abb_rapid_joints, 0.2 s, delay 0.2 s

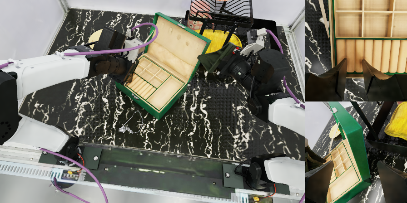R joints 18 71 27 37 -18 34, 334 -124 177, 80 58 -13, 42 -70 -58, 80. L joints -26 80 46 -18 4 7, 299 157 71, 53 -32 -79, -54 -84 -3, 27. Camera -121 8 679, 47 6 -88, 12 -99 0
T_ROB_R: MoveAbsJ [17.7,70.5,26.7,36.6,-18.1,33.6], vmax, fine, tool0;
T_ROB_R: g_MoveTo 79.6;
T_ROB_L: MoveAbsJ [-25.6,80.5,46.3,-18.0,3.8,6.8], vmax, fine, tool0;
T_ROB_L: g_MoveTo 27.1;

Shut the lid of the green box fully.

T_ROB_R: MoveAbsJ [17.8,70.2,27.4,36.8,-18.0,33.7], vmax, fine, tool0;
T_ROB_R: g_MoveTo 80.0;
T_ROB_L: MoveAbsJ [-25.8,80.7,45.6,-16.3,5.0,6.1], vmax, fine, tool0;
T_ROB_L: g_MoveTo 27.2;
